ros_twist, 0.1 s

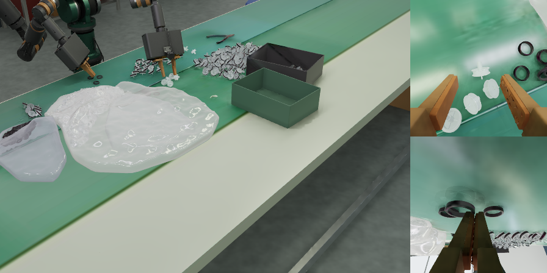R 363 -246 25, 49 33 -81, -56 83 0, 0. L 600 -79 40, 44 -24 -86, -37 -93 7, 37. Camera 1802 -1306 826, -55 65 -53, 77 64 0

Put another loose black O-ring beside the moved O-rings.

right_twist: {linear: {x: -0.003, y: -0.010, z: -0.020}, angular: {x: 0.00, y: 0.00, z: 0.00}}
right_gripper: {position: 0.000}
left_twist: {linear: {x: 0.022, y: -0.030, z: -0.030}, angular: {x: -0.08, y: -0.09, z: 0.00}}
left_gripper: {position: 0.037}
